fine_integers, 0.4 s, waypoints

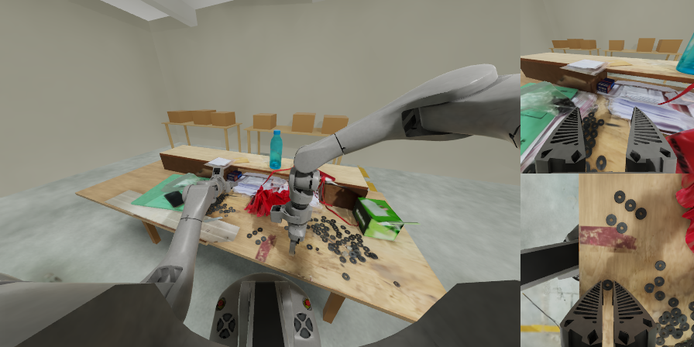R 145 -109 30, 0 -1 -100, 94 -33 1, 22. L 515 223 123, 89 0 -45, 0 -100 0, 119. Base. Camera -238 23 585, 89 0 -46, 0 -100 0
14514,-10931,3043,25559,18109,-29,2203,51455,22296,12320,26712,43,16474,11874,0,0,0

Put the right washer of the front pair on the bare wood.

14124,-10372,2216,25565,18186,-12,1280,51476,22297,12332,26722,43,16458,11874,-15,6,-4
